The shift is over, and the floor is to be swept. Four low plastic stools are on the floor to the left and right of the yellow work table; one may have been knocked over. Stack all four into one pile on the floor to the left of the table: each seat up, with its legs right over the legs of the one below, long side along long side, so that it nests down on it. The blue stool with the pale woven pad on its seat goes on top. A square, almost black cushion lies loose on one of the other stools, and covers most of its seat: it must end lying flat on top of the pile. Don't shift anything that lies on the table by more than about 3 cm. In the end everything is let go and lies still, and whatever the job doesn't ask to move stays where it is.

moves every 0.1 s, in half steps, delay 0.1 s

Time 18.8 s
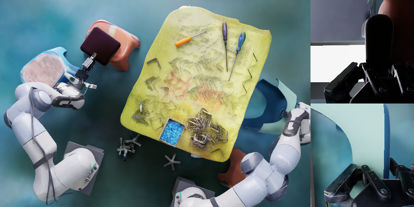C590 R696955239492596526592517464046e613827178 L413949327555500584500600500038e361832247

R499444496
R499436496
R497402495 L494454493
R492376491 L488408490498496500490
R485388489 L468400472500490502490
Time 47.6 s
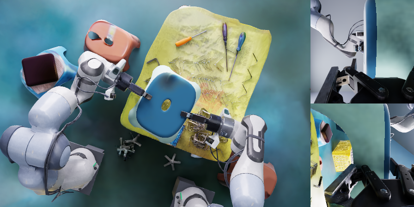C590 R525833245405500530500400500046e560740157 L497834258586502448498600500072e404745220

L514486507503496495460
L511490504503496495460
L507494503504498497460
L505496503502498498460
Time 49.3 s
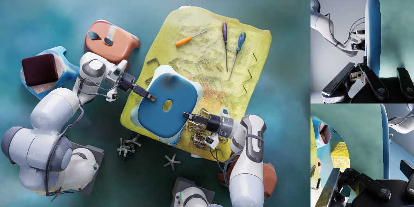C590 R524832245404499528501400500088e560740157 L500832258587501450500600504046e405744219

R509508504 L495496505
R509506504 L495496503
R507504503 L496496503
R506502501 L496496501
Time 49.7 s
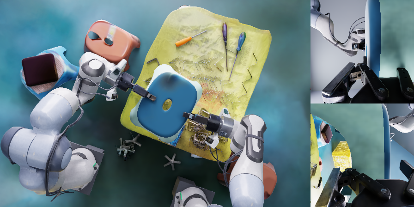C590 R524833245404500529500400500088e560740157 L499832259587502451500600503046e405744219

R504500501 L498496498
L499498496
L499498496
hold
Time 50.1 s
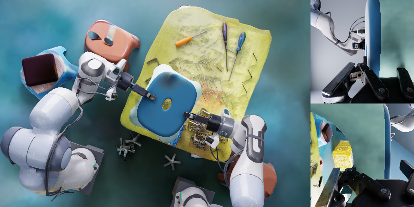C590 R525833245405500530500400500088e560740157 L499832259587501451500600502046e405744219

hold
hold
R519502492
R538502486
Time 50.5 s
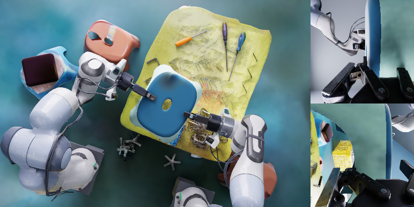C590 R525833245404501529499400500088e560740156 L499832259587501450500600502046e405744219

R562500481
R575496478
R577492478501500506500 L494476511500494500490
R571494479501500506500 L486448523500488500490
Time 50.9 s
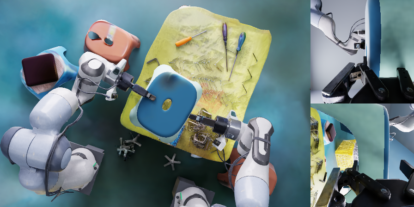C590 R534833242405503530497400500088e562740155 L499832259587501450500600502046e405744218

R563496481500498508500 L482422534500482500490
R540500488500498508500 L487432527500482502490
R551500488500506508500 L484430530502478502490
R564502485500514508500 L482432530502474502490
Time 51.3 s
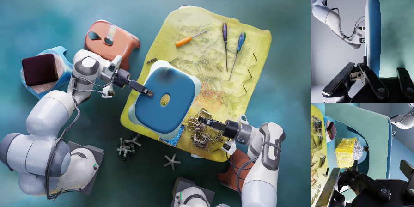C590 R544832239405503532497400500088e565740154 L496822265590500456500600501046e405741212

R581498477500520508500 L475428538500470502490
R565496479500516508500 L477444527500474502490
R563496471500518508500 L468450531500470502490
R563496467500520508500 L463452538500466500490
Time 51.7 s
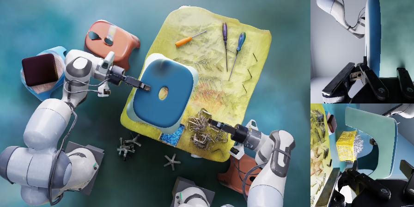C590 R555832237409503541497400500088e566740152 L493814270593501464500600501046e406738205

R570496461501524506500 L455450548500462498490
R550492465501520506500 L463460538500468498490
R551494459503522505500 L461468539502468500490
R550496455503524505500 L457474541502464500490
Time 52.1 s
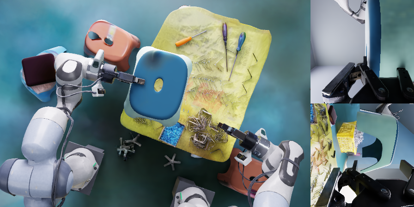C590 R568833233414503552498400503088e569739149 L487807277598501478500600501046e408736196

R559500447503526504500 L451478551500460500490
R544498456505522503500 L460484543500466500490
R543506450504522501500 L456490544500464502490
R542512446504524501500 L455494548500462502490
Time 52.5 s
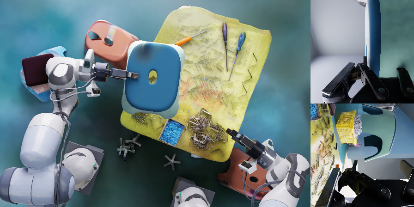C590 R578834227421503562499400503088e570739146 L481805282600500491500600501046e409735191

R547520439502526500500 L446496556500458502490
R535516452502522500500 L456496544500466502490
R532522448502522500500 L452494545500466502490
R530530445502522498500 L451494549500462500490
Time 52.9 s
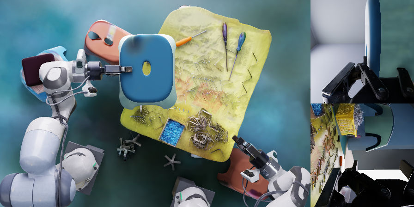C590 R586837219429503570500400504088e571739142 L475805289600500505500600501046e410735188

R532540436500524498500 L442494557500458500490
R524532448500520498500 L454496542500466500490
R521538445500520500500 L449496541502466502490
R519546441500520498500 L446494546502464502490
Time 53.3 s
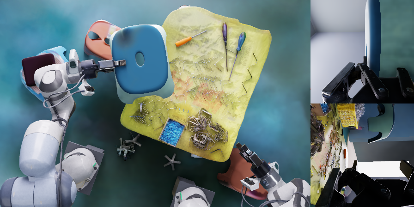C590 R591841211436505577499400505088e572739140 L470805295598500518500600500046e410735186

R519558435500522498500 L439494553502458502490
R514550448500518500500 L449494541502466502490
R513556444498516500500 L449494539502466502490
R510564441498516500500 L443494542502464502490
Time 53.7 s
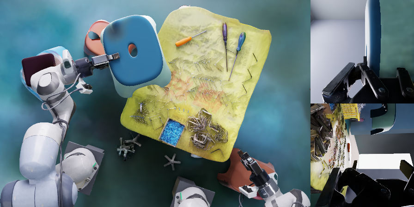C590 R594846203444506582499400507088e574739138 L463805302595500532500600499046e411735184

R513572432498518500500 L437494550502458502490
R509560445498514500500 L446494537503466504490
R508564441498516500500 L444496538505466503490e502500471
R508564439498516500500 L441498541505464503490e501500473
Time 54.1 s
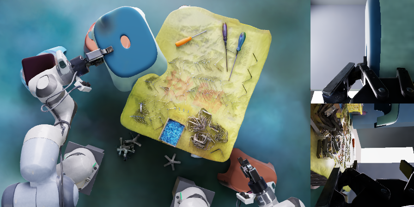C590 R597854194450508586499400509088e579741139 L457805309589500545501600498046e412735183

R508568431498518500500 L434500548505460503490
R505556444498514500500 L450502535505468503490
R506558442500514502500 L452510534505468503490
R506560438500514502500 L446520537505466503490
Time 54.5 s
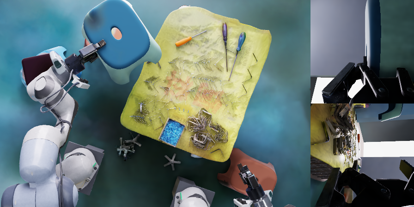C590 R599862185458511590499401512088e587745140 L449805316581500559501600499046e411735182

R510566429500516500500 L440530545503460504490
R508552441500514502500 L452528536503468504490
R512554438500514502500 L458546535501472504490
R513556436500514502500 L459562537501472504490
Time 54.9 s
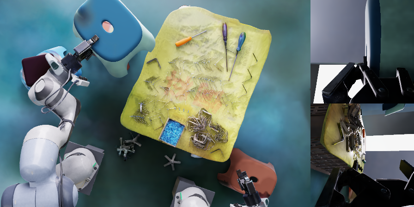C590 R600870176466514593500401515088e594749140 L441808321571499570502600500046e411735184

R516562427500516500500 L454580542501470504490
R512550440502512500500 L462570534501476504490
R511552436502514502500 L467580529501480506490
R511556434502514502500 L469586527501482506490
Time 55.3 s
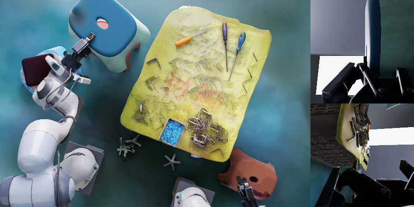C590 R603877168472516595500401517088e601755139 L437816325564499577502600500046e408735189

R512562428502516500500 L467592529501480506490
R509550443502514500500 L472574524501484504490
R508554441502514500500 L476578521501488504490
R510558439502516500500 L478582521503490504490
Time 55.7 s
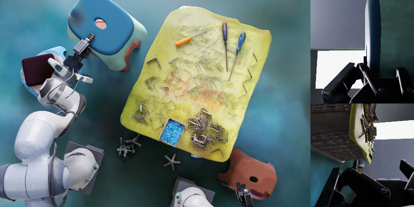C590 R605884158480519596502402519088e609762136 L434829327559500581501600499046e403737199

R515564434502518500500 L475592519503488504490
R512554449504514499500 L479576519503490504490
R513558446504516499500 L481584516503490504490
R515562446504518499500 L481588516503490504490
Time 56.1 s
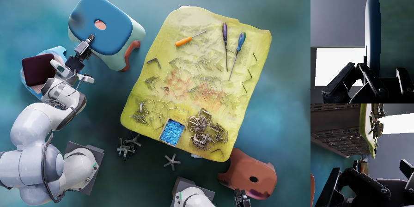C590 R606890149485520597503402521088e614768131 L432838328557500582502600499046e399739207

R520568439502520498500 L481598516503490504490
R517558454504518497500 L484582513501492506490
R518560449504520497500 L484588513501492506490
R520564447504520497500 L484592513501492506490
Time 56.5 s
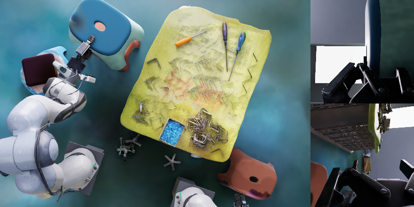C590 R608898140492522597504403522088e619776125 L430849329554499584502600499046e393744217

R522572438501522496500 L484600511501492506490
R517560454501518496500 L487584507501492506490
R516562450503520495500 L489590506501492506490e481554569
R516564448503520495500 L491596506501492506490e484560571
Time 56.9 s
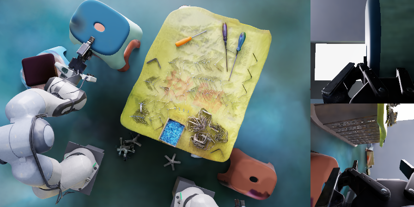C590 R610905131499524597506403524088e622783118 L428860331552499585503600499046e388751226

R519570441501522496500 L491606506501492506490
R515560454503520495500 L498590502500494508490
R514562450503520495500 L499596504500496508490
R516566448501520496500 L499600504500496508490
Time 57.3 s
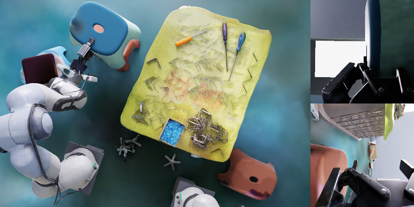C590 R612912122507526596507404526088e623790110 L425871332549498587504600500046e384759235

R518572439501522496500 L496606503500494508490
R515560454501518496500 L502590500500496508490
R515562452503520495500 L502596498500496508490
R516566450501520496500 L502600498500496508490
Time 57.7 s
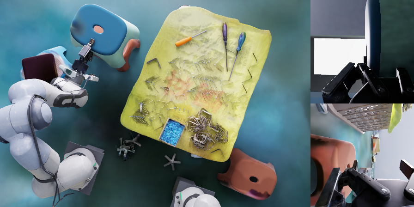C590 R615919113514528595508404527088e622797103 L424882333547498588504600500046e381768242

R519572441501522496500 L502608498500496510490
R516560456504518497500 L505592495500498510490
R515564452504520497500 L505598495500498510490
R516566450502522500500 L505602493500498508490
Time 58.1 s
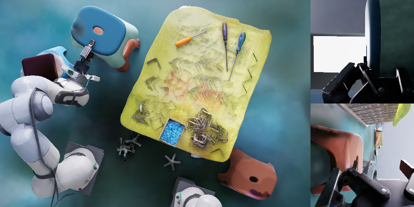C590 R617927103523530593509405529088e621804095 L422895334544498590504600500046e379780248

R519570445502522500500 L505606493500498510490
R516560456502518500500 L506592491498498511490
R512558461504518499500 L510568490498500511490
R512554467504516499500 L514544487500502510490
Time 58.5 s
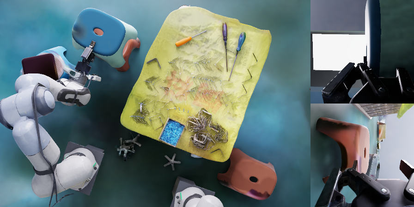C590 R619933096529531590510405530088e619809089 L420905335542498591504600500046e377788251

R511550473504514499500 L516524487500502510490
R510546478504514499500 L515518485498504511490
R509542484504512499500 L517518482498504511490
R508538488504512499500 L516518480498504511490
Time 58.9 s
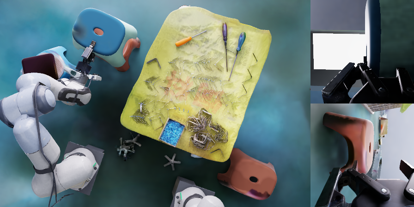C590 R620938090533532589512405530088e616813085 L420907336542497591504600501046e377791253

R507534493504510499500 L515516483498504509490
R505534495504510499500 L511514483497502507490
R505534495504510497500 L504508489
R505534495504510497500 L498504492
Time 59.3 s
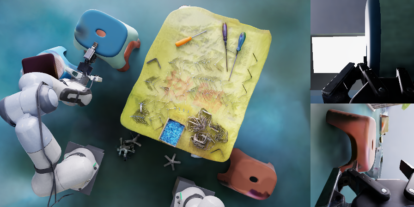C590 R621940087535532588512405530088e615815083 L423908334544499590500600501046e379791253

R504530497504510499500 L495500497
R502526502504508499500 L494498499
R501524506504508499500 L496498501
R502522510504508499500 L496496501
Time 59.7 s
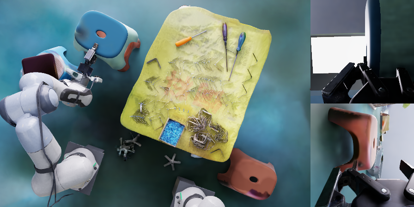C590 R621942086536532587512405530088e614817082 L422909333544500590499600500046e380792253

R502522510504508499500 L498496500
R502520510504508499500 L498496500
R498518511504506499500 L498496500
R497512507 L498496500
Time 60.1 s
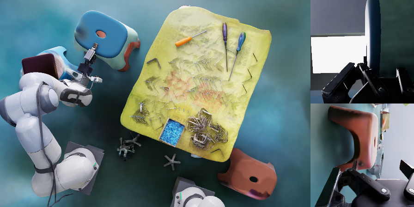C590 R622944087539532586513405529088e614818082 L422909333544500590499600500046e379792253

R500504502
R502496500
R504494497
R504494497
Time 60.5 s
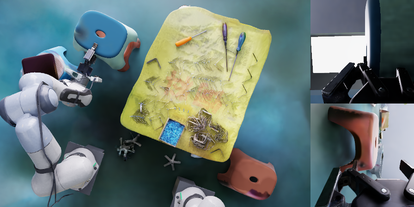C590 R621945087540531587513405528088e614820082 L422909333543500590499600500046e379791253

R502494498
R500494500
R498496500
R498496500
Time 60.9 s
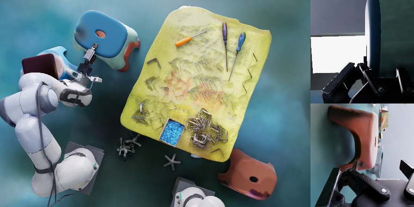C590 R622945087540530587513405528088e614821082 L422909333543500590499600500046e379791253

R498496500
R498496500
R498496500
R498496500
R498496500
R498496500
R498496502
R498496502
R498496502
R500496502
R511514524504498499500 L503524504
R521532545507498496500 L505546505500498498490
R527544554509498496500 L507558507
R531560563511498496500 L506576511
R531578563511498496500 L507586515
R527584554509498496500e479576486 L507584515
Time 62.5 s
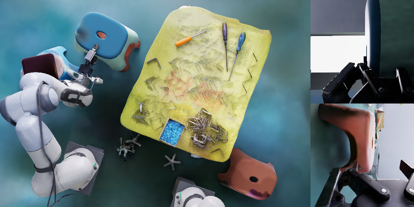C590 R626946095540525588510403523088e614822083 L422914333543502590500600498046e379795254

R530590555509498496500e474582483 L507586515
R532590555511500496500 L509588513
R528576545512500498500 L508578511507500503490
R526566550508500498500 L507582507507500503490
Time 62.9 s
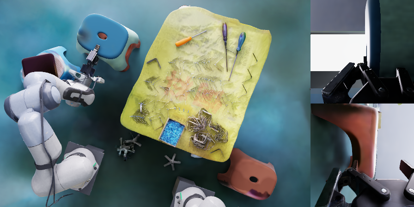C590 R631955106540518590506402517088e613829082 L422925334542502591501600497046e378806256

R530558555506498501500 L505586505507502503490
R533548563e495530503 L505582505507502503490
R536540566e499518506 L505578503507502503490
R533532563 L507572503506502501490
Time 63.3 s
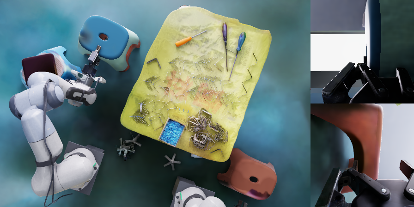C590 R634958113540515591504401515088e613833083 L422934334541503591500600497046e379814257

R528524556 L508568500506502501490
R522520549499502506500 L508552500506504501490
R520520547499502506500 L508540498506504501490
R517518543497502507500e506498507 L505528497506504501490
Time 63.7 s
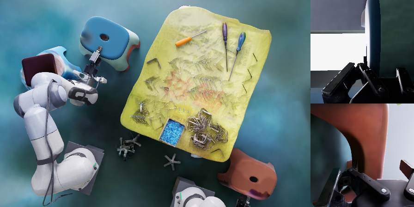C590 R638960122539514591503401513088e613834084 L423940335541502591500600497046e380821257

R516518540497502507500e505496505 L505520495506504501490
R514514530497502507500 L503516495506504501490
R512510520497502507500 L503516495504504501490
R508510511497504507500 L505516497
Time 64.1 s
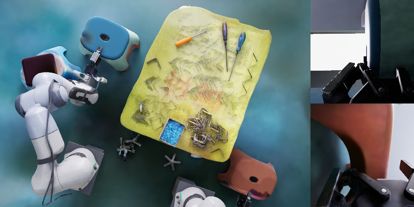C590 R640961127539514591504401513088e614834085 L423941335541501591500600498046e380822257

R507510507497504507500 L505514497
R507510507497504507460 L504510497
R507510507497504507460 L502510500
R507510507497504505460 L502508500
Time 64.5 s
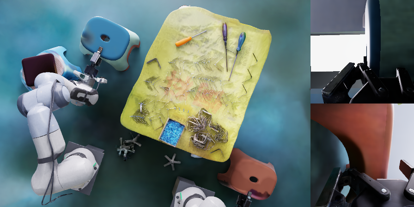C590 R640961127539514591504401513071e614833085 L423942335542500591500600500046e382824258

R507510505497504505460 L502508500
R507508505499502504460 L502508498
R506512501497502505460 L502508498
R504512499497502505460 L502508498
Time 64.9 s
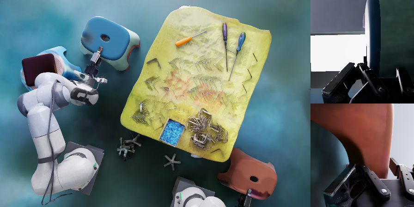C590 R641960128539514591505401513050e614833085 L423942335542499591500600501046e382825257

R504512497496502503460 L502506498
R501512496 L502506498
R503512495 L502506498
R503512495 L502506498
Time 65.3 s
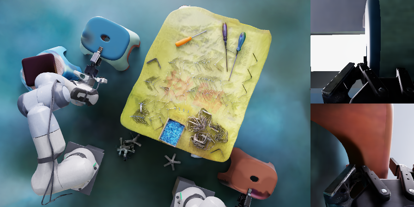C590 R641960129540514591505401513050e614833085 L423943335542500591501600500046e382825257

R503512495 L500504498
R501482496
R501452496
R501436496
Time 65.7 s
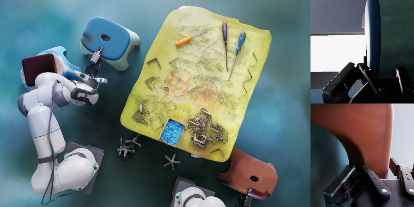C590 R641960129540515591506401514050e615830085 L423943335542500591500600500046e382825258

R500410492504500499490e503420485 Le509498502
R498396492511498496490e498424482 Le511498502
R494394493515498493460
R489410496515496493460
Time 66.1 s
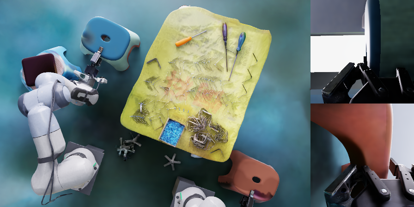C590 R643951127541517590507401515047e616823085 L423944335543500590500600500046e382825258

R485412497518496490460
R484414499522496489460
R485414499524496489490
R485416497524496487490
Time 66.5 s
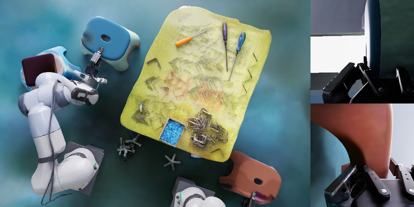C590 R642946127542515590507401513047e615818084 L423944335543500590500600500046e383825258

R487420497522494487490
R489424496520494488490
R489426496520494488490
R489426496520494490490
